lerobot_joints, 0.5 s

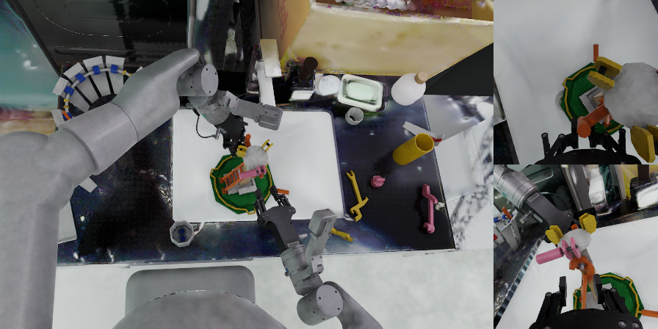R joints -50 45 -12 -132 41 -14 -16, 324 -165 76, 93 30 -21, 23 -92 -32, 34. L joints -83 0 105 -46 -45 14 -60, 467 -119 33, -15 -49 -86, -96 29 0, 12. Camera 138 10 881, 30 -15 -94, -5 -99 15
{"right_j1.pos": -50.3, "right_j2.pos": 44.5, "right_j3.pos": -12.1, "right_j4.pos": -131.7, "right_j5.pos": 40.5, "right_j6.pos": -14.3, "right_j7.pos": -15.8, "right_grip.pos": 49, "left_j1.pos": -82.9, "left_j2.pos": -0.4, "left_j3.pos": 105.5, "left_j4.pos": -46.3, "left_j5.pos": -45.1, "left_j6.pos": 14.0, "left_j7.pos": -60.4, "left_grip.pos": 17}

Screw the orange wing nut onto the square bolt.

{"right_j1.pos": -47.7, "right_j2.pos": 40.8, "right_j3.pos": -19.9, "right_j4.pos": -132.0, "right_j5.pos": 3.9, "right_j6.pos": -2.2, "right_j7.pos": -29.7, "right_grip.pos": 47, "left_j1.pos": -82.9, "left_j2.pos": -0.4, "left_j3.pos": 105.5, "left_j4.pos": -46.3, "left_j5.pos": -45.1, "left_j6.pos": 14.0, "left_j7.pos": -60.4, "left_grip.pos": 0}
